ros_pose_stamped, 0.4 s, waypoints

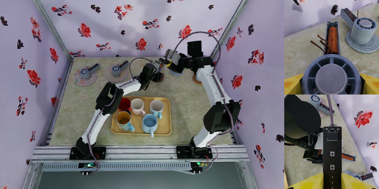R 430 -163 289, 54 55 -63, 84 -38 39, 19. L 535 -111 93, 75 -50 -44, -55 -83 1, 59. Camera -168 2 960, 51 -1 -86, -1 -100 1
right_pose: {position: {x: 0.4304, y: -0.1629, z: 0.2887}, orientation: {x: -0.714, y: -0.553, z: -0.426, w: 0.058}}
right_gripper: {position: 0.0194}
left_pose: {position: {x: 0.5348, y: -0.1114, z: 0.0930}, orientation: {x: 0.813, y: -0.244, z: 0.505, w: 0.155}}
left_gripper: {position: 0.0590}

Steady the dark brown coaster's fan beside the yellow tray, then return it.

right_pose: {position: {x: 0.4312, y: -0.1628, z: 0.2854}, orientation: {x: -0.715, y: -0.553, z: -0.424, w: 0.060}}
right_gripper: {position: 0.0000}
left_pose: {position: {x: 0.5140, y: -0.0908, z: 0.1300}, orientation: {x: 0.732, y: -0.386, z: 0.502, w: 0.251}}
left_gripper: {position: 0.0188}
